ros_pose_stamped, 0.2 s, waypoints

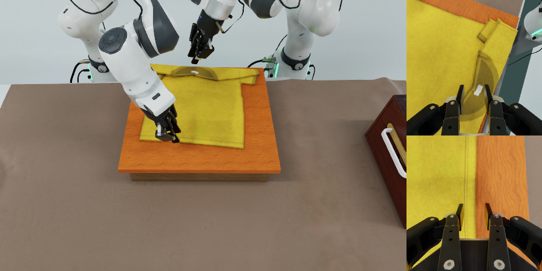R 512 -93 146, 5 34 -94, 99 -12 1, 34. L 228 -34 199, 9 -39 -92, -95 -30 3, 34. Camera 1051 -40 870, -59 3 -80, 4 100 1
right_pose: {position: {x: 0.5117, y: -0.0929, z: 0.1462}, orientation: {x: -0.737, y: -0.653, z: -0.131, w: 0.111}}
right_gripper: {position: 0.0336}
left_pose: {position: {x: 0.2276, y: -0.0340, z: 0.1985}, orientation: {x: 0.792, y: -0.574, z: 0.156, w: 0.134}}
left_gripper: {position: 0.0336}

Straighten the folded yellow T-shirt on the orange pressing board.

right_pose: {position: {x: 0.5107, y: -0.0926, z: 0.1461}, orientation: {x: -0.737, y: -0.653, z: -0.131, w: 0.112}}
right_gripper: {position: 0.0340}
left_pose: {position: {x: 0.2318, y: -0.0584, z: 0.1771}, orientation: {x: 0.737, y: -0.641, z: 0.161, w: 0.141}}
left_gripper: {position: 0.0340}
